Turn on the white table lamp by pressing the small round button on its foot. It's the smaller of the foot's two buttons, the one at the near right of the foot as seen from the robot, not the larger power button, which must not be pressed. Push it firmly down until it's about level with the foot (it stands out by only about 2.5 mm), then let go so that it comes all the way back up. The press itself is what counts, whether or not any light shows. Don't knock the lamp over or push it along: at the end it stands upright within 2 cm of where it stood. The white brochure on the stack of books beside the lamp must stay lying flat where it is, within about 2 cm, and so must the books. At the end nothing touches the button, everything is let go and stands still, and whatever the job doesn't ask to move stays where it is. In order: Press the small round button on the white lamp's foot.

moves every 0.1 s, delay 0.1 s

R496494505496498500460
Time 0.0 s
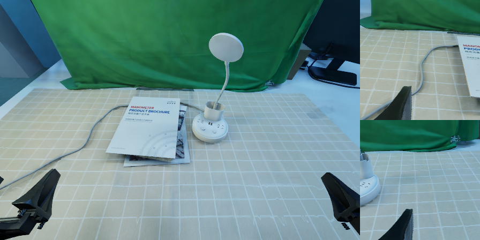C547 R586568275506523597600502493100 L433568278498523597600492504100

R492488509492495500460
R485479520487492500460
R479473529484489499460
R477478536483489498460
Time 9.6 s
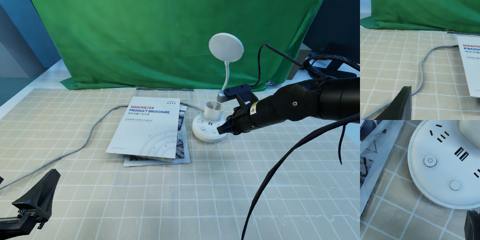C547 R540587322479587545591500542000 L433568278498523597600492504100

R492512510
R493510508
R493509507
R493508507
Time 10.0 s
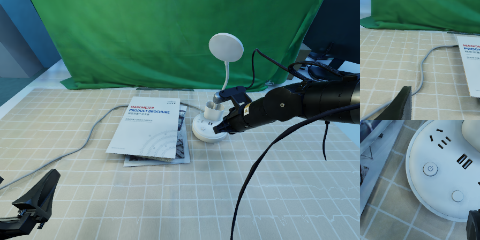C547 R539590325479587545591500542000 L433568278498523597600492504100

R493508507
R493508506
R493508505
R494506504
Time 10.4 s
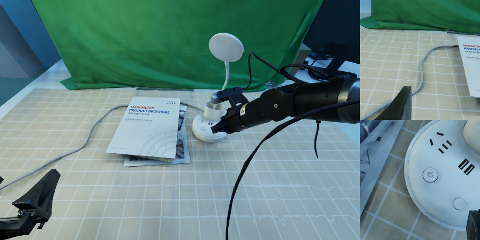C547 R538592327479587545591500542000 L433568278498523597600492504100

R495504502
R495503501
R495503501
R495502501
R495503501
R496502500
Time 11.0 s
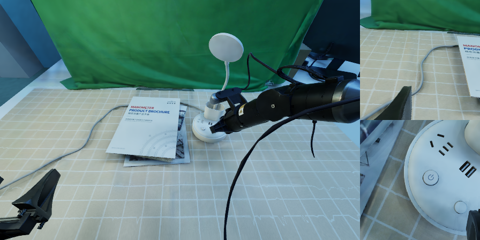C547 R537593327479587545591501541000 L433568278498523597600492504100

R497501500
hold
hold
hold
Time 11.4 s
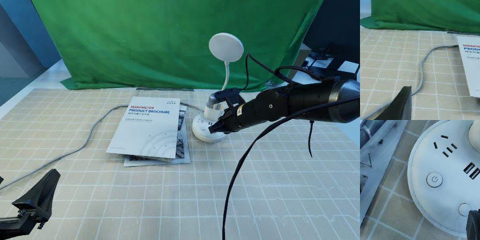C547 R536593327478587545591501542000 L433568278498523597600492504100

hold
R500507504499500499500
R499513508497500499500
R499515507497500499500
R500514503497500498500
R503511500497501498500
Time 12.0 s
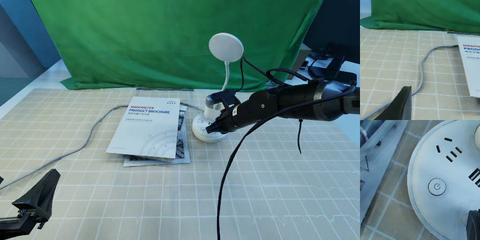C547 R535597329479588543591501543000 L433568278498523597600492504100

R503509500
R503507499
R503507499
R503507498
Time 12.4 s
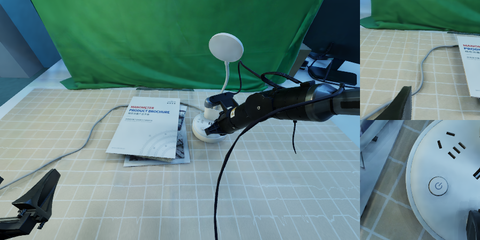C547 R535599329479588542591501542000 L433568278498523597600492504100

R504508497
R505511494
R506513492
R507515490497500498500
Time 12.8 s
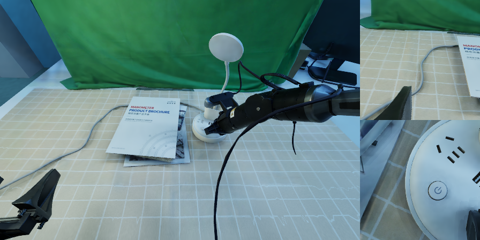C547 R535599330479587544591501542000 L433568278498523597600492504100

R508517488496500498500
R508518486496500498500
R509520485495500498500
R510521483495500497500
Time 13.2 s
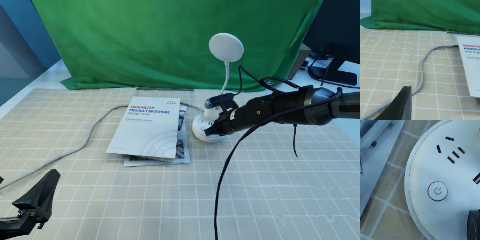C547 R535600330478586546591501542000 L433568278498523597600492504100

R510522483494500497500
R510522483493501497500
R510521483492501497500
R510521483492501497500
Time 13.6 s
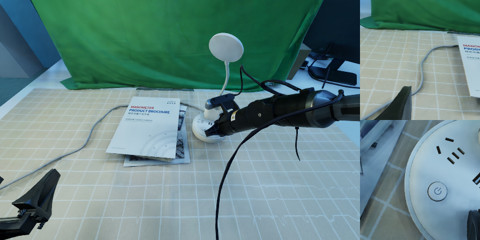C547 R535600330477585547591501543000 L433568278498523597600492504100

R510521483492501497500
R510521483492501496500
R510521483492501496500
R510521483492501496500
R510521483492500497500
R505503492494500498500
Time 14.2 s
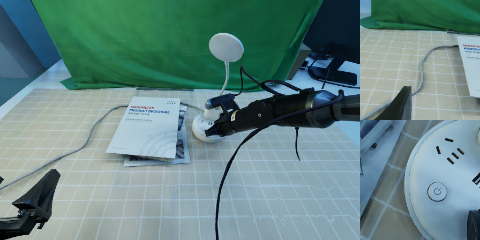C547 R535600330477585548591501542000 L433568278498523597600492504100

R500485500497500499500
R504473493497501499540
R508462486498501499540
R514456475499501499540
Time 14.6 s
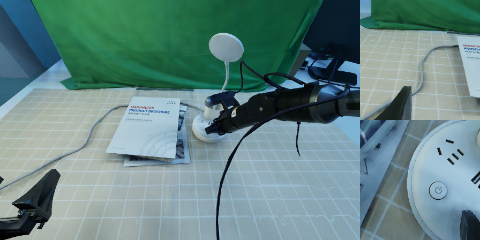C547 R535594329477586545591502542030 L433568278498523597600492504100

R518456467499500499540
R519467463499500499540
R519478463498500498540
R515490475498501498523
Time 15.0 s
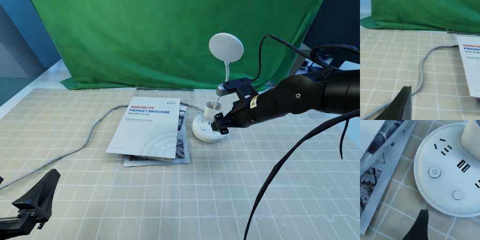C547 R538581321476585547590502543083 L433568278498523597600492504100

R510497485498501498508
R507501492
R505502494
R505502494
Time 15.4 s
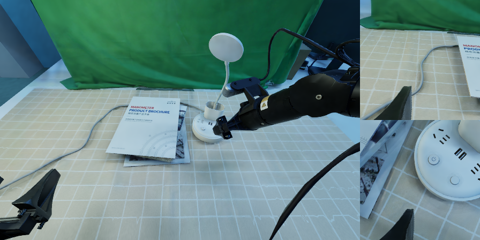C547 R540579318477586546591501543098 L433568278498523597600492504100

R505502494
R504502495
R503501497
hold
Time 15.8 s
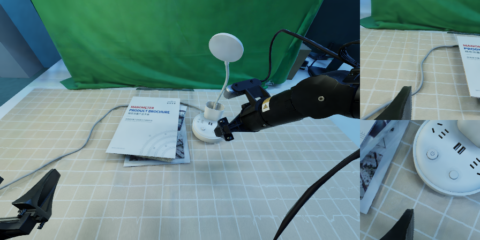C547 R541580317478586545591501542098 L433568278498523597600492504100

hold
hold
hold
hold
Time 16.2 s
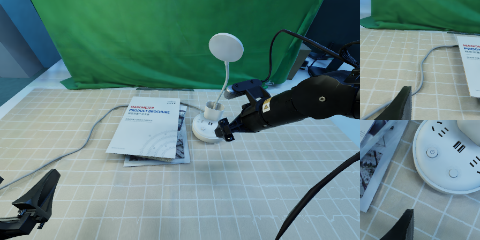C547 R541579316478587545591501542098 L433568278498523597600492504100

hold
hold
hold
hold
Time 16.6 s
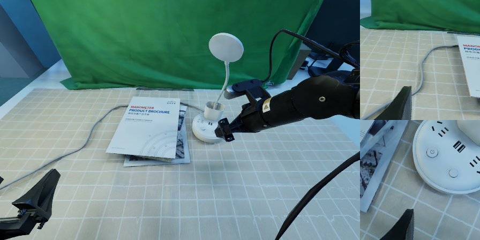C547 R541579316478587545591501542098 L433568278498523597600492504100

hold
hold
hold
hold
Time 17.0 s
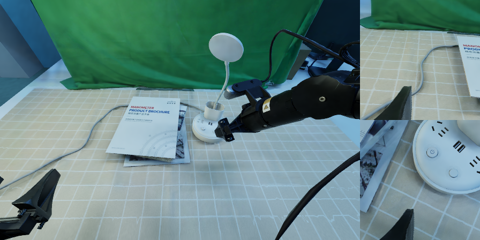C547 R541579316478587545591501542098 L433568278498523597600492504100

done
